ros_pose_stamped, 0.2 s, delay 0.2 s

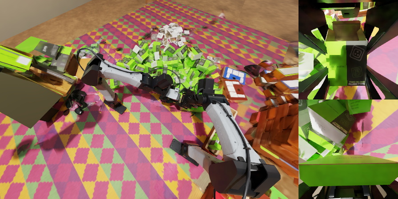R 246 -104 177, 17 58 -80, -91 -21 -35, 68. L 242 -65 165, 40 -63 -67, -91 -19 -36, 68. Camera -87 -83 711, 37 24 -90, 54 -84 0
right_pose: {position: {x: 0.2464, y: -0.1039, z: 0.1769}, orientation: {x: -0.771, y: 0.552, z: 0.102, w: 0.300}}
right_gripper: {position: 0.0683}
left_pose: {position: {x: 0.2422, y: -0.0651, z: 0.1653}, orientation: {x: 0.664, y: -0.628, z: 0.394, w: 0.101}}
left_gripper: {position: 0.0683}

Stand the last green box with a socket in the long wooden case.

right_pose: {position: {x: 0.2464, y: -0.1031, z: 0.1799}, orientation: {x: -0.770, y: 0.551, z: 0.104, w: 0.304}}
right_gripper: {position: 0.0657}
left_gripper: {position: 0.0686}
